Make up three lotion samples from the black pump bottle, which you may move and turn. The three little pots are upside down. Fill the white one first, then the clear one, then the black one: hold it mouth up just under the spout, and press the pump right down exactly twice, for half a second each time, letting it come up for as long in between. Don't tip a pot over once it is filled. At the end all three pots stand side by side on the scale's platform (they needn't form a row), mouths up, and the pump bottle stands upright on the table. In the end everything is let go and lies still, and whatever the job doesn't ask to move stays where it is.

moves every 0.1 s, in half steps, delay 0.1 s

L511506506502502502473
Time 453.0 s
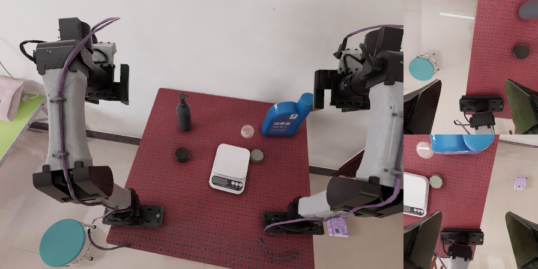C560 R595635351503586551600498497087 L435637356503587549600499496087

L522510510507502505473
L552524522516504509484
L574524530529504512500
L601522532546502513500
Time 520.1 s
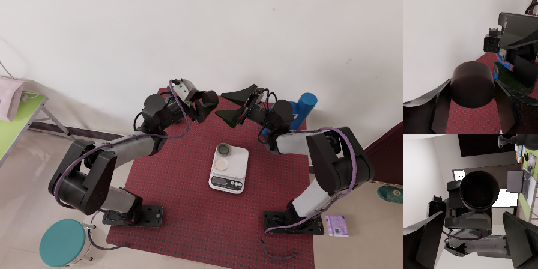C560 R516649367414491551484598490080 L512649374583488554555503416056

R460516543491508498500
R466522542489510496500
R473522538489510496500
R486524531489510496500
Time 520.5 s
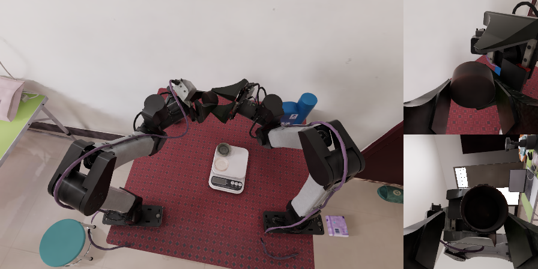C560 R509648371414490550483598490080 L512649374583488554555503416056

R495524526491510496500
R502526520491508496500
R502526518491508496500
R501524516491508496500
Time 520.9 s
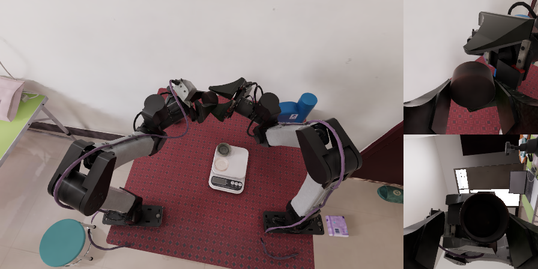C560 R508648372414490551483598490080 L512649374583489554555503416056

R501524516493508495500
R500522512493506495460
R500516508495504495460
R501508504497502496475
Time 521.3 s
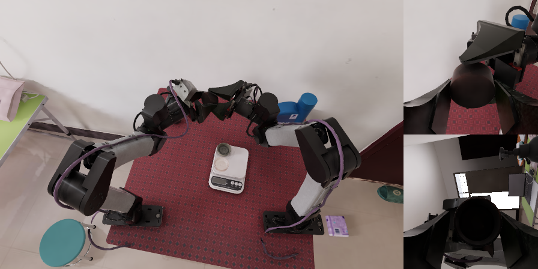C560 R508650373416493553484598486060 L512649374583488554555503416056

R503502504502502498485
R503502504502502498485
R503502504502502498485
R503500504 L500500500500502500518
L500502500500502500518
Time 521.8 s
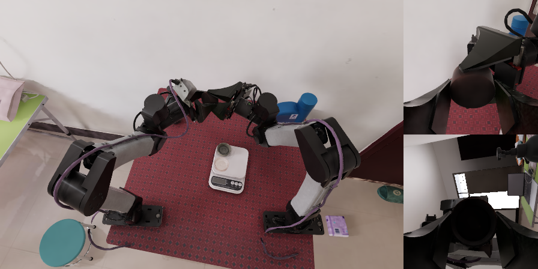C560 R508651374416494553485598486055 L512649374583489554555503416058

L500500500500502498514
R502490498
R501486496505498505490
R501484496505498505490
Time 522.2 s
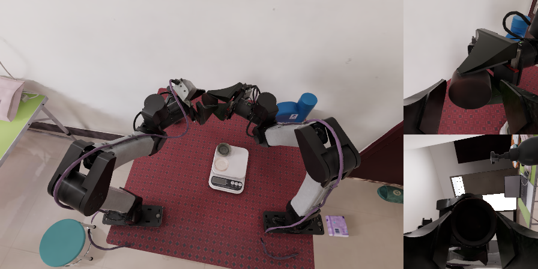C560 R508653374416497555486598485055 L512649374583488554555503416073

R505486497505498505490 L493498495
R508488500505498505490 L485496489
R509494506512494498490 L468500492496498503500
R508502511516492490490 L452504494493496506500
R497516517535488472490 L429520513483490516460
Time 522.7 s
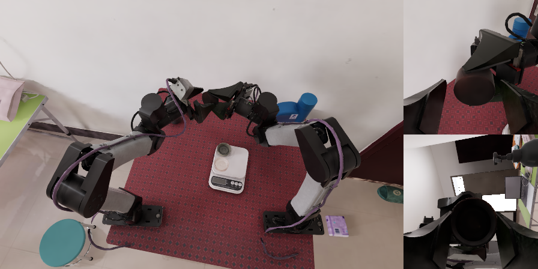C560 R509651375417495555486598488055 L509646374582486555556505417073

R485532515548482455490 L418542529472488524460
R466550515563478438490 L407550552462482534460
R456566513572474424490 L401542563457480539467
R451578512579474416490 L400540559455480540474
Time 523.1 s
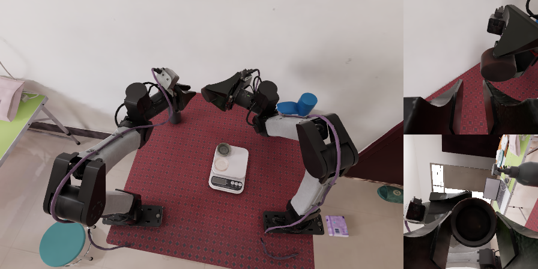C560 R506651381413498549509597521055 L492644384575499566566505425007

R451588508580474412490 L400552551449480541494
R445596501579470408490 L422580537448486535500
R447602501579472406490 L440596525449490529500
R452602506579474406490 L467596507457494521500
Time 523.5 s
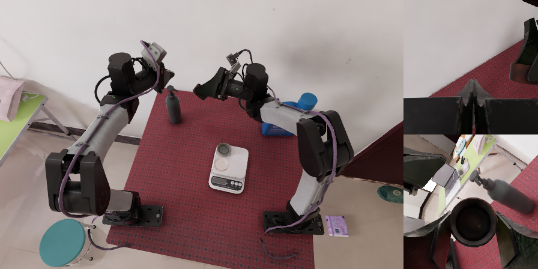C560 R499655384410511543536573557055 L478642394567516573573507432000

R459602510581478408490 L484582499468496515500
R460594514570480416490 L493560495477498509500
R461584518562484424490 L495542497485498507500
R461566518545488442490 L497536496487498505500
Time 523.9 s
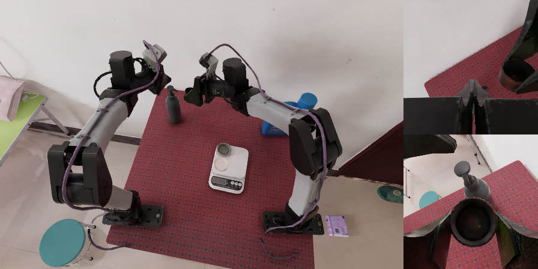C560 R490664386414528542549526583055 L476649395565527571573504432000

R464552516530492457490 L497534496487498505500
R473538510515496472490 L497534496487498505500
R479530506507498482490 L497534496487498505500
R488526500500498490490 L498528498491500504500
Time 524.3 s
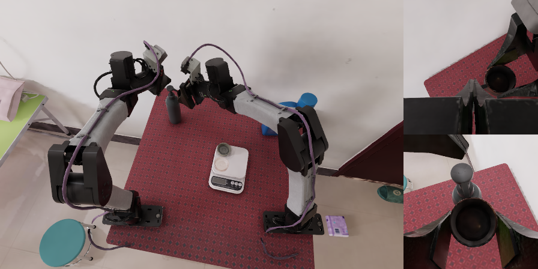C560 R484668390419537545548501588055 L475652395564530571574503432000

R491522496498498492490 L498518498494500501500
R493520493497496495490 L500506498
R490520492497496496490
R490518492497496496490
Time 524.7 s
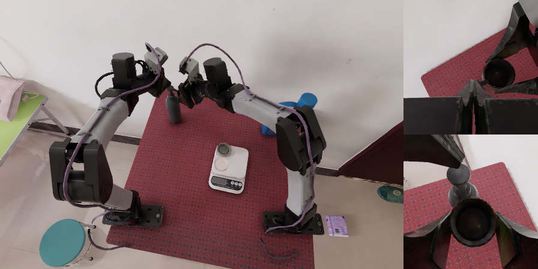C560 R484669390420538545549499587055 L475654394564533570574502432000

R490520492495496497490
R490516492495496497490
R494512493
R497504495
